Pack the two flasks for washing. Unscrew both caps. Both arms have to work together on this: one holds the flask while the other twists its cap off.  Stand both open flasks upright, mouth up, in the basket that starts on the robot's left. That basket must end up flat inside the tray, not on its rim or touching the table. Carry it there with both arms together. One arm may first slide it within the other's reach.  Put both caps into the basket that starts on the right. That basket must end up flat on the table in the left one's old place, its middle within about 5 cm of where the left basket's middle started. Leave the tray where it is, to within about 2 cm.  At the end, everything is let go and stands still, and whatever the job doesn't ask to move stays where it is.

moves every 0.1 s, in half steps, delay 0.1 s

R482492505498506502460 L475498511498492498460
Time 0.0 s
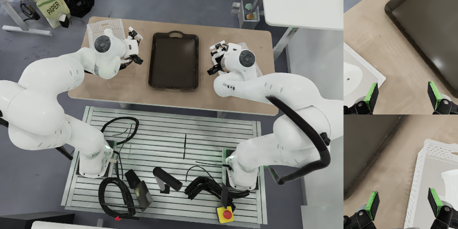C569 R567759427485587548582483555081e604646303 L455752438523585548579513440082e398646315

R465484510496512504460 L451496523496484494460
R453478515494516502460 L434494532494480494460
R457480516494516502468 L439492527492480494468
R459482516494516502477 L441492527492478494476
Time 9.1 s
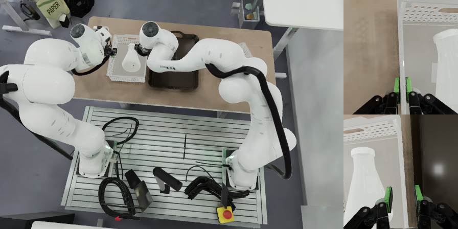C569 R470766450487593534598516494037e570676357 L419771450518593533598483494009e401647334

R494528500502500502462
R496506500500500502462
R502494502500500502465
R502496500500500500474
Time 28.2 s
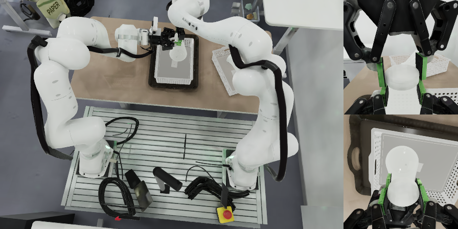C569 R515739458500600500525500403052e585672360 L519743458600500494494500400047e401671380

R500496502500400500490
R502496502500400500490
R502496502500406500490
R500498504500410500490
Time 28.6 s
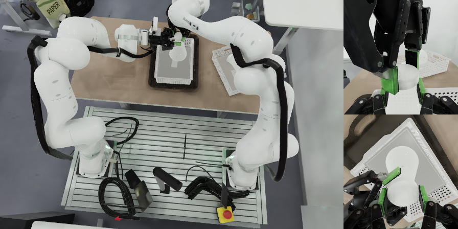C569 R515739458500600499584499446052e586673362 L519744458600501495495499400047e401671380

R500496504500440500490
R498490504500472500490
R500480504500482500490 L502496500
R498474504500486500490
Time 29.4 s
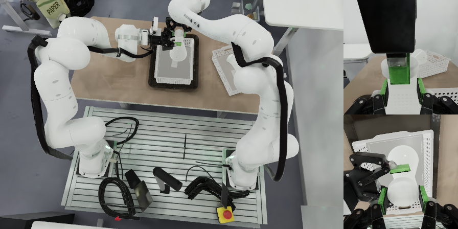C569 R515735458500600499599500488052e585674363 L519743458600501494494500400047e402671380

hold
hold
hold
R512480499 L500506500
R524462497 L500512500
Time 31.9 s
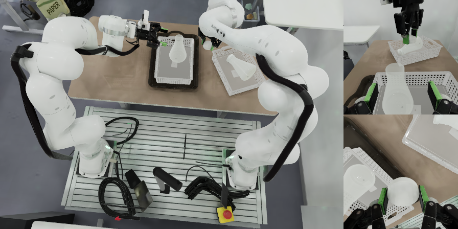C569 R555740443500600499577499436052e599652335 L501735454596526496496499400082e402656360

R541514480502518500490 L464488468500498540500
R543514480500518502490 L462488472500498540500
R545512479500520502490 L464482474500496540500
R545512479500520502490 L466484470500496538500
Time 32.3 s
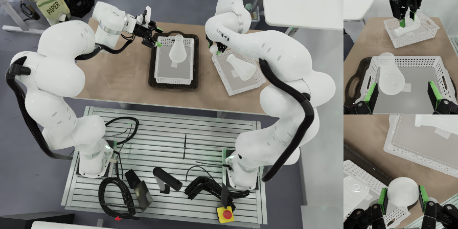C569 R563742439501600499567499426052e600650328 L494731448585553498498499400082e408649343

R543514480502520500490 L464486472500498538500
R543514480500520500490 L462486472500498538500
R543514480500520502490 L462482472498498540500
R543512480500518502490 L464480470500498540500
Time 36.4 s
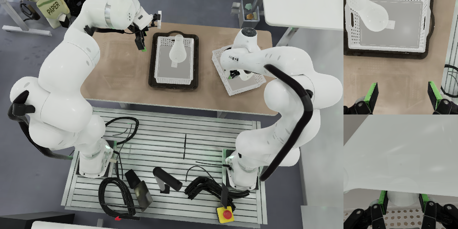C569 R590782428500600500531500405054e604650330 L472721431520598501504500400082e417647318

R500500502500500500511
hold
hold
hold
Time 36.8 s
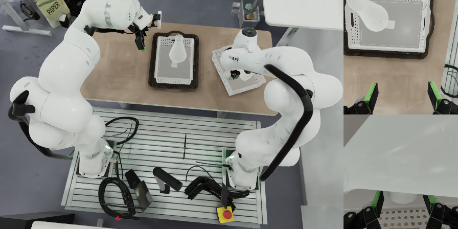C569 R590782428500600500531500405068e604650329 L472721431520598501504500400082e417647318

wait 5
R500466500
R500434500
R500398496
R498390494498498500500
R500416502498484500500
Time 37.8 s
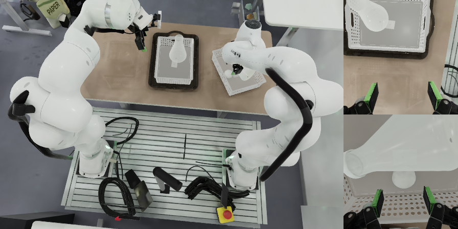C569 R590767429500600500532500405068e602648323 L472721431520598501504500400082e417647318

R504442508498470500500
R507478514498466502500
R507492514500464502500
R505498514500464502500
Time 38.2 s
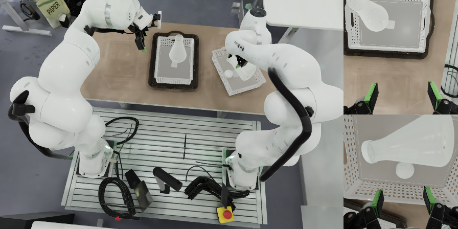C569 R591756431500600500552500414068e602647319 L472721431520598501504500400082e417647318

R505498514500466502500
R505494514500464502500
R507496514498464502500
R507494514498466502500
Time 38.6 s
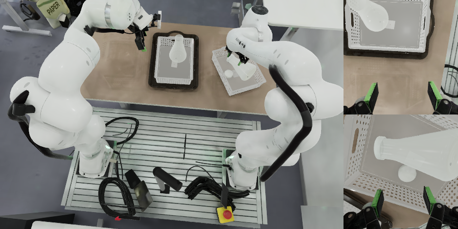C569 R592756434499600500573501432068e603648322 L472721431520598501504500400082e417647318

R507494514500464500500
R505494514500464500500
R505496512500464500500
R507496516500464502500
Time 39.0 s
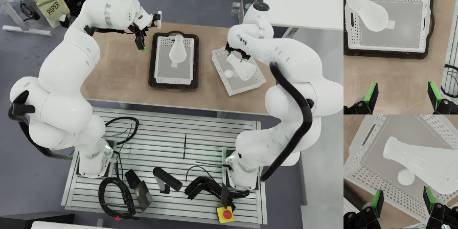C569 R593755437498600500589502454068e604648324 L472721431520598501504500400082e417647318

R509496516500464502500
R507494514498466502500
R505494514498466500500
R507494514500464500500
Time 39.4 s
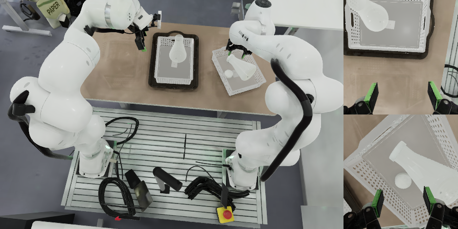C569 R594754440497600499598503480068e605649327 L472721431520598501504500400082e417647318

R507496514500464500500
R509494512500464502500
R509494514498464502500
R509494514500464502500
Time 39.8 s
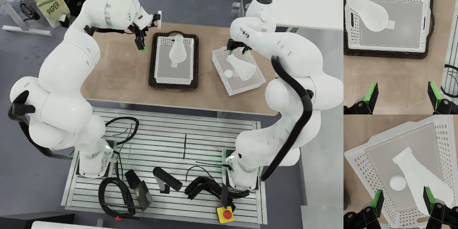C569 R596753443496600499600504508068e605650330 L472721431520598501504500400082e417647318

R505496516500464500500
R507496514500466500500
R507496514498466500500
R504496508498480502500
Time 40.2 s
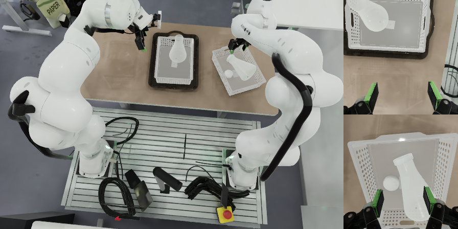C569 R597752446496600498594504535068e606651333 L472721431520598501504500400082e417647318

R504496508500482500500
R504494508500472500500
R503494510500478500500
R504498508498482502500
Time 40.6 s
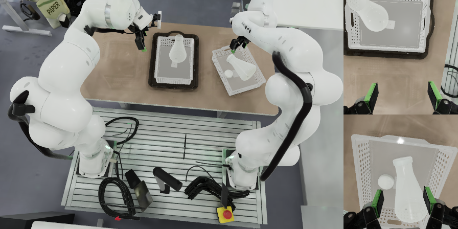C569 R598751448496600497586505550068e607652335 L472721431520598501504500400082e417647318

R504498508500478500500
R504496504500486500500
hold
hold
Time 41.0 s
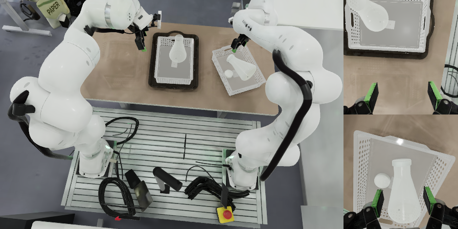C569 R598751450496600497580505560068e607653337 L472721431520598501504500400082e417647318

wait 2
R500526498492500496500
R498552496484502493500
R498572500481502491500
R498568502483500491500
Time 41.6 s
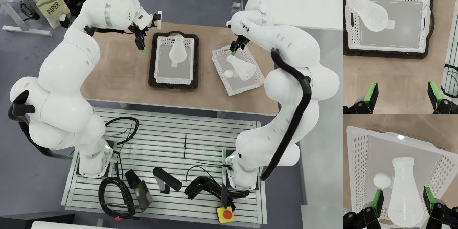C569 R598758448499599489580508559068e608655342 L472721431520598501504500400082e417647318

R502560496488500493500
R502562494492502494500
R504564492
R504562492
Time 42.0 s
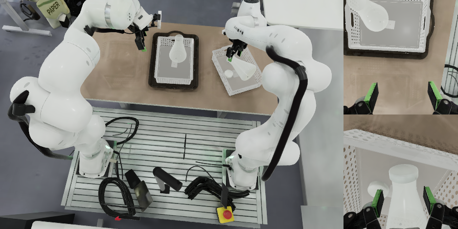C569 R598772447503598480581509558068e609660350 L472721431520598501504500400082e417647318

R502534496500500498460
R500508500500500498460
R500492504500500498460
R500498498500500500460
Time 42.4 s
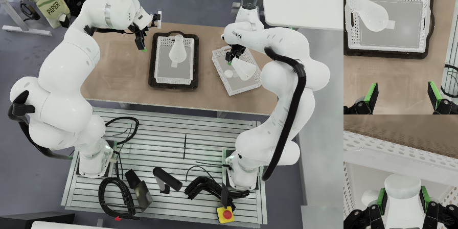C569 R598778447503598480581509558052e609661352 L472721431520598501504500400082e417647318

R502502498500500500460
R502502498500500500460
R502502498500500500460
R502502498500500500460
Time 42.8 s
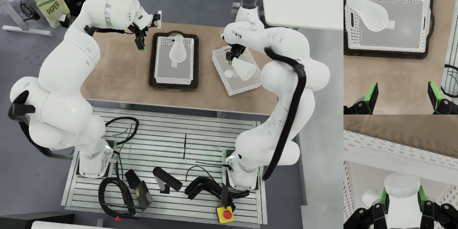C569 R598778446503598480581509558046e609661352 L472721431520598501504500400082e417647318

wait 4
R500474500
R498448500
R498412500
R496400500
R498416500
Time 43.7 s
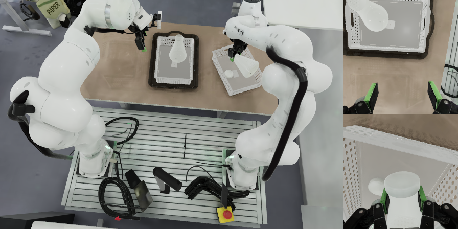C569 R599766446504598480581509558046e608659348 L472721431520598501504500400082e417647318

R498434500
R498468500
R496486502
hold
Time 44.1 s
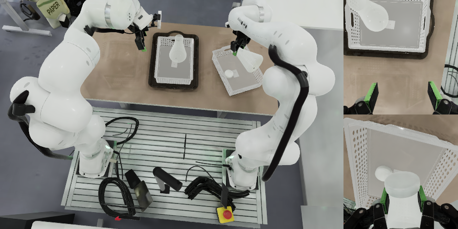C569 R599755446503598480581509558046e607656345 L472721431520598501504500400082e417647318

R496498502
R498496502
R498496502
R498496502
R498496502
R498496502
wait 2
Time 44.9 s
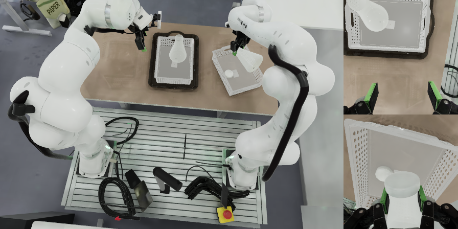C569 R598755446503598480581509558046e607656344 L472721431520598501504500400082e417647318

hold
R480476497507496510490
R460454494511494517490
R471462492509496514490
R475468489507494514490
R466466496511492519490
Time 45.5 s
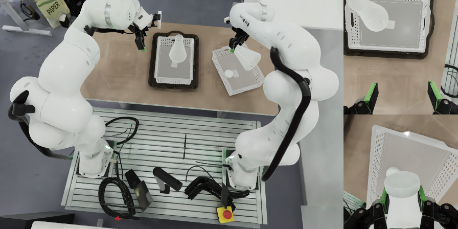C569 R592748445495599486578513561046e606653338 L472721431520598501504500400082e417647318

R457446492513494521490
R457444484513492519490
R455454491513492521490
R460458494513494521490
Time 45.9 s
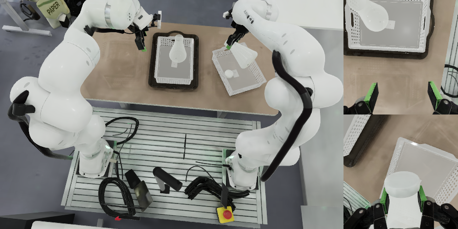C569 R583737444480598494572518567046e605650331 L472721431520598501504500400082e417647318

R455456491513492521490
R449456489513490523490
R459468492511492519490
R457474490513492521490
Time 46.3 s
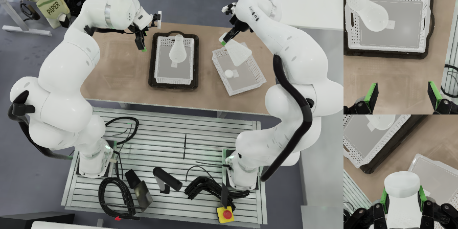C569 R573728443465594501564523573046e603648323 L472721431520598501504500400082e417647318

R449476491515492525490
R439480487518490529490
R435486486518490529490
R435498490518490529490
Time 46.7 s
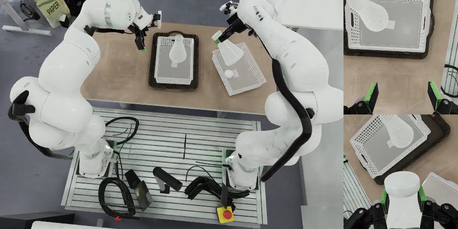C569 R561722441448585508554526580046e602647317 L472721431520598501504500400082e417647318

R435502490520490529490
R435500488520490529490
R435500486518490529490
R435500488518490529490
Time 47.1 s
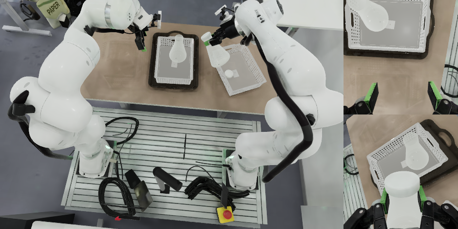C569 R547722438430570513541525588046e601646314 L472721431520598501504500400082e417647318

R435500490518490531490
R437502490518490531490
R437502492518490529490
R435500490518490529490
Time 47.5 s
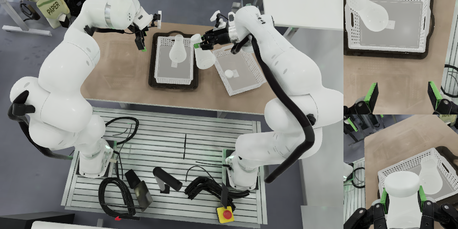C569 R532722435415551514528521593046e601647315 L472721431520598501504500400082e417647318

R433500490518490529490
R435502490518490531490
R435502492518490531490
R435502490518492529490 L526494499498500508500
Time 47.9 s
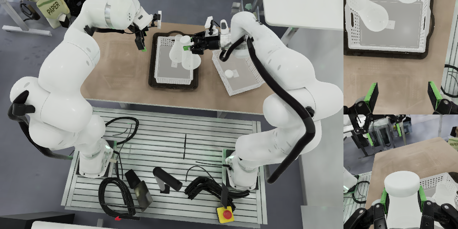C569 R518721433405529512517514598046e600648320 L472721431520598501504500400082e417647319

R435500490518492529490 L552488497499500516500
R437508490518490527490 L574488496499500518500
R443518491516490527490 L566496498499500516500
R464542498511494517490 L562510498499500514500
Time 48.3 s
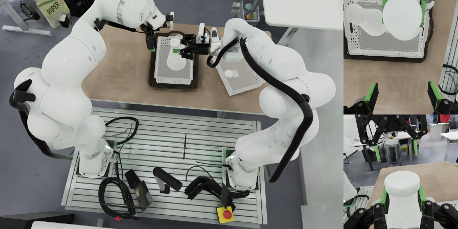C569 R505722430400507507507504600046e599650330 L483719430510599501503500400082e416647326

R480558499507498510490 L564516498499500512500
R494536502 L536510500498500508500
R498530500 L526514501
R500534502 L526516499500500504500
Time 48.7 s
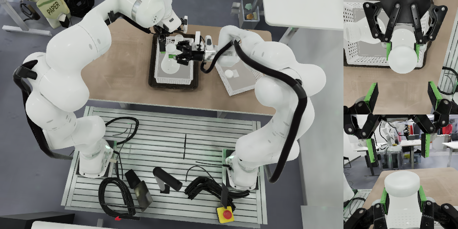C569 R501731429400500505505500600046e599654340 L494722430504600499503499400082e415649339

R500544500 L538522494
R500530500 L524514501
R500518502 L512508505500498502500
R500516500 L514508499
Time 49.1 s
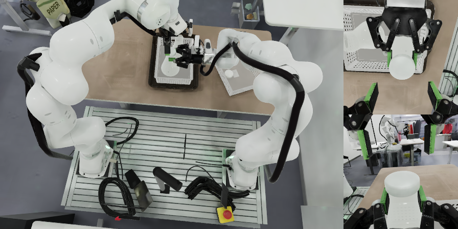C569 R501738429400500505505500600046e599656344 L499726429502600500503500400082e414650345

R500522500 L518510497
R500520502 L512508499
R500516502 L510506501500500502500
R500516500 L512506499
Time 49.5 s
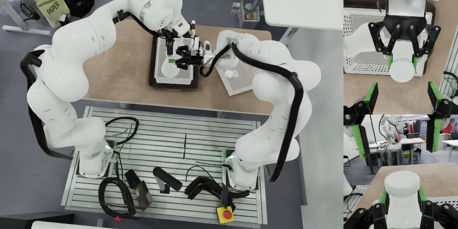C569 R501741429400500505505500600046e598657346 L502728429501600500504500400082e414651348

R500516500 L512506499
R500512500 L508504502
R500506502
hold
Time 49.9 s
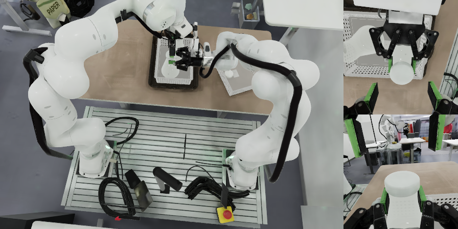C569 R501744429400500505505500600046e598658347 L504729429500600499503499400082e415653351

hold
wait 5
L498520498500500502490
L496540500500500502490
L500534500500500500493
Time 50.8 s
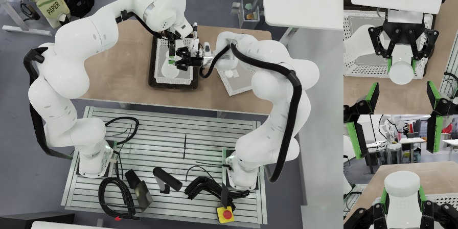C569 R501744429400500505505500600046e598658347 L503731429499600499503499400076e415653351

L502528504
L500522502
L500532502
L502524502
